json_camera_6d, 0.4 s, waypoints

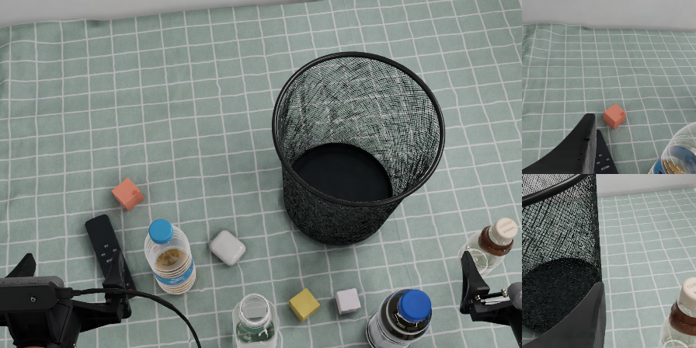R 315 109 845, -9 -71 70, 100 -5 9, 100. L -220 105 779, 3 -64 77, 100 -4 -7, 100. Camera 1055, 0 -40 -91
{"right": {"position": [0.315, 0.109, 0.845], "rotation": [0.030, -0.707, -0.706, 0.995, -0.045, 0.087], "gripper": 0.100}, "left": {"position": [-0.220, 0.105, 0.779], "rotation": [-0.073, -0.766, -0.638, 0.997, -0.038, -0.068], "gripper": 0.100}}

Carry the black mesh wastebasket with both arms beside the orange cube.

{"right": {"position": [0.286, 0.014, 0.831], "rotation": [0.193, -0.710, -0.677, 0.978, 0.081, 0.194], "gripper": 0.100}, "left": {"position": [-0.109, -0.016, 0.811], "rotation": [-0.136, -0.827, -0.546, 0.987, -0.066, -0.145], "gripper": 0.100}}
